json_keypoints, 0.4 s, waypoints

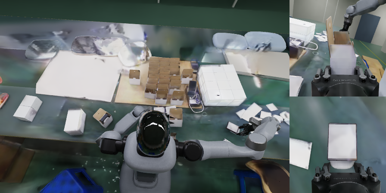R 280 -755 52, 10 21 -97, 90 -44 0, 59. L 304 -188 121, -6 -98 -19, -97 1 25, 52. Camera -184 28 1355, 49 3 -87, 8 -100 1
{"right": {"points": [267.3, -779.7, 168.6, 244.3, -737.2, 51.9, 315.3, -772.0, 52.0]}, "left": {"points": [311.8, -70.1, 144.1, 269.5, -187.1, 129.7, 339.0, -188.0, 111.9]}}

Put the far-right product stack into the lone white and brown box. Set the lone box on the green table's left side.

{"right": {"points": [277.3, -699.9, 185.2, 274.6, -656.5, 71.8, 310.0, -669.9, 72.1]}, "left": {"points": [266.7, 7.9, 138.8, 271.8, -116.1, 150.1, 323.5, -99.6, 111.5]}}
